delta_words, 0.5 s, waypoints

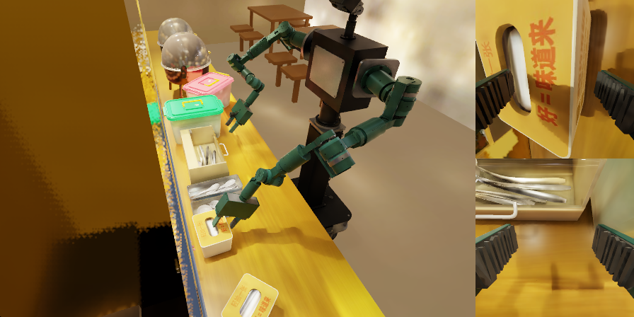R -48 870 1364, -59 79 -17, -29 -1 96, 71. L -59 920 693, -49 87 -8, 83 49 27, 79. Camera 1012, 0 63 77, 100 0 0

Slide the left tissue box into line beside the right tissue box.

R right 0 open 1 L right 16 up 30 away 1 tipaway 0 open 1
